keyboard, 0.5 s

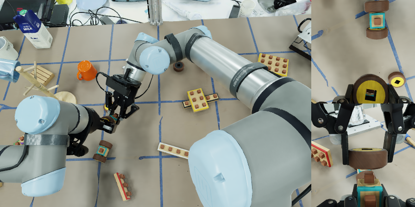R -189 687 252, -45 56 -69, -85 -4 52, 32. L -202 642 224, 17 95 26, -92 5 39, 52. Camera 802, -5 91 42, 100 5 0

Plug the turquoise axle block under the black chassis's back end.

R> x31 L> d1 f7 w5 i1 l1 x40
